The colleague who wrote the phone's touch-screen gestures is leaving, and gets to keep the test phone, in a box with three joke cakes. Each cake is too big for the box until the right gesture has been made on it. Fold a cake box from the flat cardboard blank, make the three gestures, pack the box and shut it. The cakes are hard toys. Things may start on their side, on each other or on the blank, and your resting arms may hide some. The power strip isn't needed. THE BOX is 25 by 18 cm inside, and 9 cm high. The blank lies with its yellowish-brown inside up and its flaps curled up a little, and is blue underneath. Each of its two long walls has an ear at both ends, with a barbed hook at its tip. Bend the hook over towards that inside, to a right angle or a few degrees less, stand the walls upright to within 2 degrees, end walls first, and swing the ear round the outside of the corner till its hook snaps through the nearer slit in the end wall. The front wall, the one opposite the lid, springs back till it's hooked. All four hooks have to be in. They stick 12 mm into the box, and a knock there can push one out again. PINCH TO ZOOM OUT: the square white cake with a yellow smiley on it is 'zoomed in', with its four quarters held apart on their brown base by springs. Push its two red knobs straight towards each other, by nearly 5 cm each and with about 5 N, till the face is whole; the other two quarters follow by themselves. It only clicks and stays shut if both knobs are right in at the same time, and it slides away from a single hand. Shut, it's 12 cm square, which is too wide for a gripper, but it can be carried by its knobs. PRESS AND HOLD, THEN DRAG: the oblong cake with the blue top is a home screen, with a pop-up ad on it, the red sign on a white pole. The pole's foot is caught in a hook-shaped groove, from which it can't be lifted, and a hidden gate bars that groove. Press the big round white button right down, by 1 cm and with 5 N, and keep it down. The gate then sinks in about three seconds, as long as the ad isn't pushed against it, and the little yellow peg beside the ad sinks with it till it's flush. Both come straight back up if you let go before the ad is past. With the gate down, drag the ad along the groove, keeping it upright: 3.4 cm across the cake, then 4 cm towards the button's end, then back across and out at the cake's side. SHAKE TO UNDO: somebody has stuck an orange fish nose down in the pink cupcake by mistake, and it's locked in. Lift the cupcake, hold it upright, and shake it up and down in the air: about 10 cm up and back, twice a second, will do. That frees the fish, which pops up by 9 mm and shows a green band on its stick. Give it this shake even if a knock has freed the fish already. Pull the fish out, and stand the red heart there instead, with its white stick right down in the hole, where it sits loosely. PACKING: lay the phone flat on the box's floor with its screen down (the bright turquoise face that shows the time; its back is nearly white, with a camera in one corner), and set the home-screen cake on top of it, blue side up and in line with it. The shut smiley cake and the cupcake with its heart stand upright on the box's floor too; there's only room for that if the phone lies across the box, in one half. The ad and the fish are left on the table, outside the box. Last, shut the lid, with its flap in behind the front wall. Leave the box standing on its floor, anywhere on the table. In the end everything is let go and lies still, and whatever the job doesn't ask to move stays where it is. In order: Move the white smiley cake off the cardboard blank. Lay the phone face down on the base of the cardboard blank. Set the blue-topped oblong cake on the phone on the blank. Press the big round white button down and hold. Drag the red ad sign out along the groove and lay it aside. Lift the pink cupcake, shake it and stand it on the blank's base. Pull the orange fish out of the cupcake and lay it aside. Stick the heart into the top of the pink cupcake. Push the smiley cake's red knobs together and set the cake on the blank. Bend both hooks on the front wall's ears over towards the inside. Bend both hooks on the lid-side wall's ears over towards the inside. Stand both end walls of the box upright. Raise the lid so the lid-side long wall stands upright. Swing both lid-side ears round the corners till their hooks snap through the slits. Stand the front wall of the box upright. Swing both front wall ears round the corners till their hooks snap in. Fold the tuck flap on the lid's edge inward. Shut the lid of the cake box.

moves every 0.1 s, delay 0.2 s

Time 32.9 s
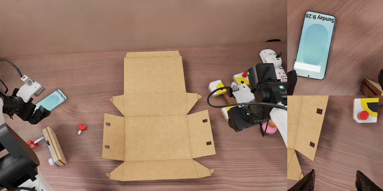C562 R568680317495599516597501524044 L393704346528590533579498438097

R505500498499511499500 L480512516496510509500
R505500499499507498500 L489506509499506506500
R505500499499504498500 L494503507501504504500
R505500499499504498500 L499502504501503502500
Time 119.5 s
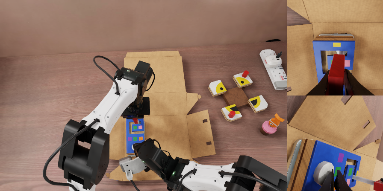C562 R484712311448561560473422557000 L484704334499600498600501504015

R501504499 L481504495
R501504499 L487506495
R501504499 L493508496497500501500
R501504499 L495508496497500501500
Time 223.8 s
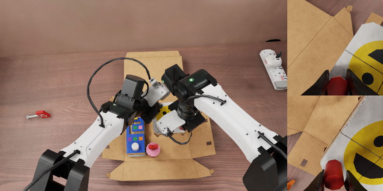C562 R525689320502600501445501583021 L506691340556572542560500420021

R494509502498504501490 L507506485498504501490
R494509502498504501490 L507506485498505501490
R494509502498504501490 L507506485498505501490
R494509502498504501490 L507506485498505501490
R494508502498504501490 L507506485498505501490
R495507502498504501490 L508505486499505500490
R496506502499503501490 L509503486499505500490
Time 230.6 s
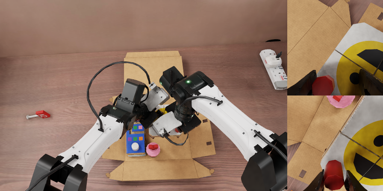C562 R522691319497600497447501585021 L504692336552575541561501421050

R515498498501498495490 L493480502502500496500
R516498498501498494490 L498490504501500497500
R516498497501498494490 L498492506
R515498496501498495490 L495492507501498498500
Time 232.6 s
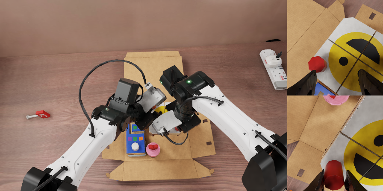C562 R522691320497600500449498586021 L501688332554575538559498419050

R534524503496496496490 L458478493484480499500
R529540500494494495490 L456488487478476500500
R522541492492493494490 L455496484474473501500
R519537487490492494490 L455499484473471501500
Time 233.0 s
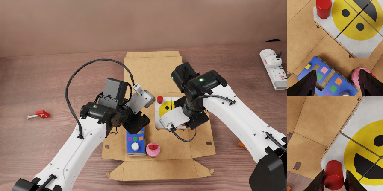C562 R528691325494600505452492587021 L491687324548583527566485427050

R514523485492493494490 L456502483472470502500
R511510487495493495490 L456507483470470503500
R511507486495494495490 L456511482469471504500
R511507487495494495490 L456515480468472505500
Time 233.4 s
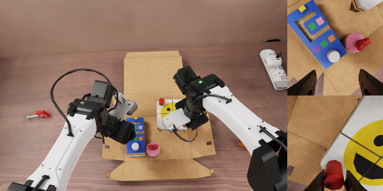C562 R530698326495600504451494587021 L478691311540592504582466455050

R512507487495494495490 L457514478469473505500
R512507487495494495490 L457514476469474506500
R512507487495494495490 L461513479473477506500
R511507487495494495490 L465514480476480506500
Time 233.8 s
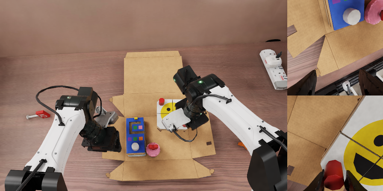C562 R530698326495600504451494587021 L466696300538590477591459492050

R511507487495494495490 L471511486483485506500
R510507488496495495490 L476508490488488506500
R511507488496495495490 L482505496493492505500
R511507488495496495490 L486504499495494504500
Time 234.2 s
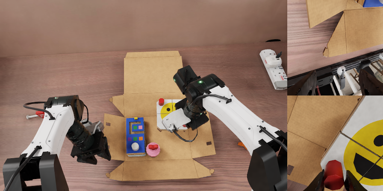C562 R530698326495600504450494586021 L458699293541583463591462516050

R511507488495496495490 L487504500496495504500
R511507488496496495490 L488504500496495504500
R511507489496496495490 L488503501496495504500
R511507489496496495490 L488503501497495503500
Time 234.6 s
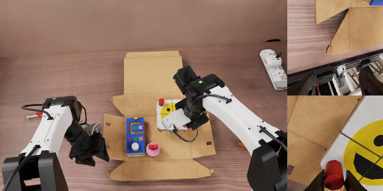C562 R530698326495600504450494586021 L457699292541583462591464519050

R511507488496496495490 L488503501497496503500
R511507488496496495490 L488503501497496503500
R511507488495496495490 L488503501497496503500
R512507488495496495490 L489503501497496503500
R511507489496496495490 L489503501497496504500
R510507489496496495490 L489503501497496503500
R511507488496496495490 L488503501497496503500
R511518485494496496490 L489503501497496503500
R511528481492496497490 L489503501498496503500
R509534479491496497490 L489503501498496503500
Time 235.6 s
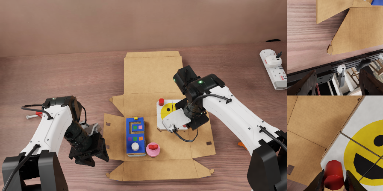C562 R530698326495600503450494586021 L457700292541583462591464520050

R506534479491496498490 L489503501497496503500
R504532480492496498490 L489502502498496503500
R503530479492496497490 L489502502498496503500
R503526479493497496490 L489502502498496503500
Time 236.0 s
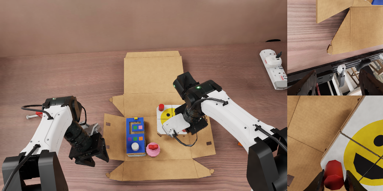C562 R530706324494600501449496586021 L457700292541583461591464520050

R501523479494496496490 L489502502498496503500
R504514484496497496490 L489502502498496503500
R508505490497498496490 L490502502498497503500
R510504492497498496490 L493501502499498503500
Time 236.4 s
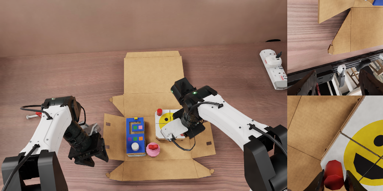C562 R529710322494600500448497586021 L457700292541583462591464521050

R510504492497498496490 L496500502
R509504492497498496490 L497499503
R509504492497498496490 L498499503
R509504492497498496490 L498499503
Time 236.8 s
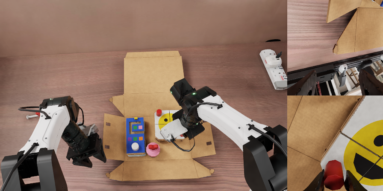C562 R528711322494600500448497585021 L455701291540583460591467523050

R509504492497498496490 L498499503
R509504492497498496490 L498499503
R508504493498498497490 L498499503
R507503494498498497490 L499499503
R506503494499498498490 L499499503
R505503495499498498490 L499499503
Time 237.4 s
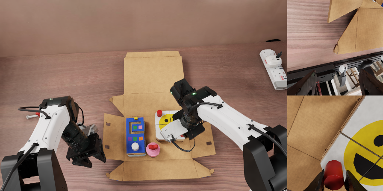C562 R529711321495600499448498585021 L455701291540583460591467524050

R505503495 L499499503
R504502496 L499499503
R504502496 L500499503
R504503496 L500499503
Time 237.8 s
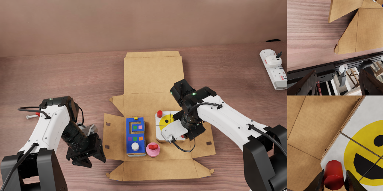C562 R529711321495600498448499585021 L454701291540583460591467524050

R504502496 L500499502
R504502496
R504503496
R504502496
R505502496
R505502496
R504502496
R506503494499497498490
R508504492498496497490
R507504492498497497490
R506503494499497498490
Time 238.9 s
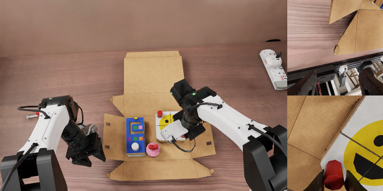C562 R529711321495600498448499585021 L454700292540583461591467524050

R504502496499499499490
R502501498500500499490
R502500499
R502500498
R502500498
R502500498
R503500499
R503500499
R503500499
R502500499
R502500498
R502500499
R502500499
R502500499
R502500499
R502503499
R502505499
R502505497499500500524
R502505497499500500524
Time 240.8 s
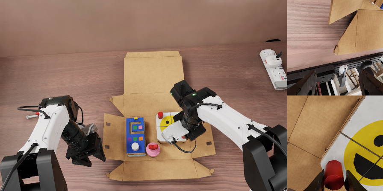C562 R530712320496600498446500584021 L454700292540583461591467524050

R502505497499500500520
R502505496
R502504496
R502504496
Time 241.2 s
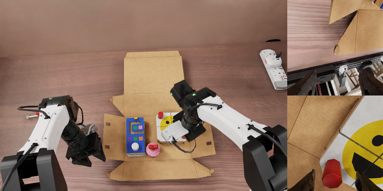C562 R530712321496600498446499584044 L454700292540583461591467524050

R502504496
R502504496
R502504496
R502504497
R501502498
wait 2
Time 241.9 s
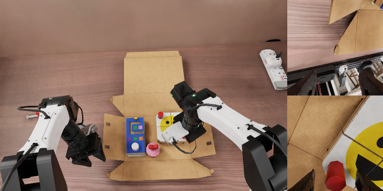C562 R530713320497600498446500584044 L454700292540583461591467524050

hold
R500487502501500501500
R499473504502500501500 L500501500
R500455506504500502500 L501501499
R500441510506499503500 L501502499
R504453506502511502500 L501503498
R506472502497523500500 L502503497
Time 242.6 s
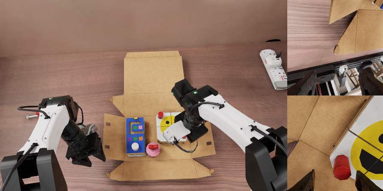C562 R531706318498600495447503585044 L454700292540583461591467524050

R509491493491534498500 L503505496
R509499489489540497500 L503506495499500499500
R510504486487544496500 L503507493
R511508483485545496500 L504507492
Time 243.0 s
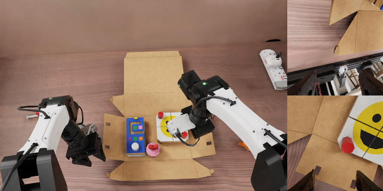C562 R535698317498600492461506592044 L454700292540583462591468524050

R513511479483546495500 L505507492
R513513474481546494500 L505507492
R512511475482546494500 L506507492
R510507478483546495500 L506506493
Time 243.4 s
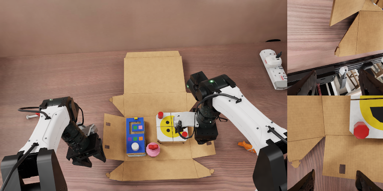C562 R541699312497598479509521597044 L454702292540583461591468524050

R510505480484546495500 L507505493
R509503481485546495500 L507505493
R509502480485545495500 L507505493
R508500480485545495500 L506504493
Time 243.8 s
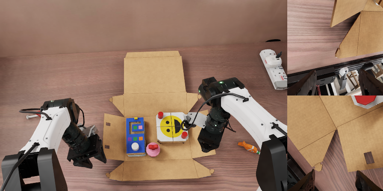C562 R547702305490594466551534579044 L455703291540583461591468525050

R508498482486545495500 L506504494
R508498484487544495500 L505503495
R508499484487543495500 L505503495
R508500485487543495500 L505503495
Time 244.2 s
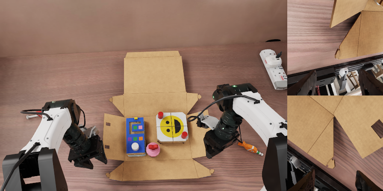C562 R552704298479589459582539542044 L455704291540583461591468525050

R506500489489537496500 L504503495
R504500493491531497500 L504503495
R501499496493523498500 L504503496
R501499497495518498500 L503503496
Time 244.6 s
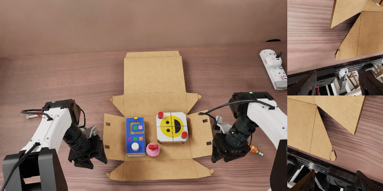C562 R556705293468585458593537505044 L455704291540583461591468525050

R499498499497512499500 L503503496
R499498501499507500500 L504503496
R498497502500504500500 L503503496
R498498501 L503503496
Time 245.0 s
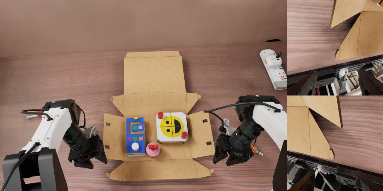C562 R557705291463583459593533483044 L455704291540583461591468525050

R498498501 L503503496
R498498501 L504503496
R498498502 L504503496
R498498502 L503503496
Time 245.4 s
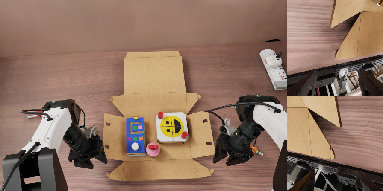C562 R557705291462583459593533482044 L455704291540583461591468525050

R498498501 L503503496
R499498501 L503503496
R499498501 L503502496
R499498501 L503503496
R499498501 L503502497
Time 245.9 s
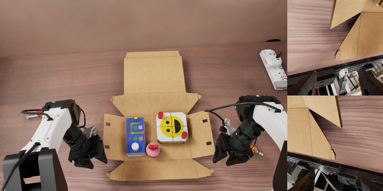C562 R557705291462583460592533481044 L455704291540583461591468525050

R499498501 L503502497
L502501497
L502501497
L502501497
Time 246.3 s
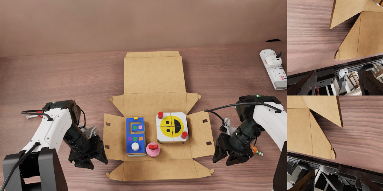C562 R557705291462583460592533481044 L455704291540583461591467525050

L502501497
L502501497
L502501498
L502501499
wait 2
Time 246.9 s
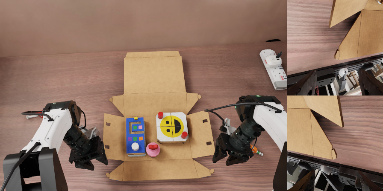C562 R557705291461583461592534481044 L456704290541582461591467525050

hold
R493506495499500501500 L506507494
R487513489498501501500 L512514489498500500500
R484517485497501501500 L513515486497499500495
R484517484496501501500 L512513490498498500495
R487515487498501501500 L509512493499498500494
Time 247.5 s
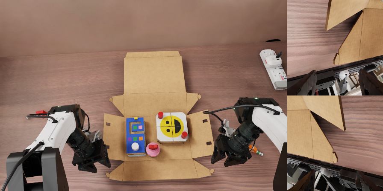C562 R556706291461584462592534480044 L458708288540582460591467524050

R490514489 L508511494
R492512491498501500495 L506509495
R493512492498501500495 L505508495
R495508494 L503505497
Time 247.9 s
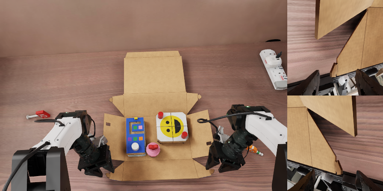C562 R552712287460583461592535479044 L461713285541582459591467524043

R497505494 L501502499
R498503496
R498503496
R498503496
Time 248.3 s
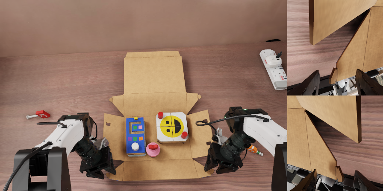C562 R551714286459583461591534478040 L462715284541582459591467525043

R498503496
R498503496
R499503497
R500502498
R500502498
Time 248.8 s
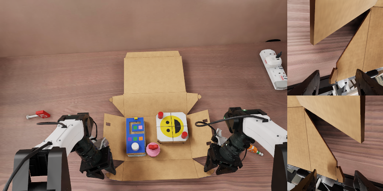C562 R550714285460583461591534478040 L462715284541582459591467525043

R500502498
R500502499
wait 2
R500501499499499500460 L500500500501500500460
R500501499499499500460 L500500500501500500460
